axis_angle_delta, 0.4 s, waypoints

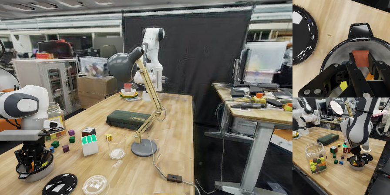R 330 149 26, -32 -18 -93, -50 87 0, 26. Camera 144 -467 493, 84 46 -30, 48 -88 2

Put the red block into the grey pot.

position: 0.0 0.0 0.1; rotation: -0.67 -0.24 -0.71 0.1; gripper: 4.1
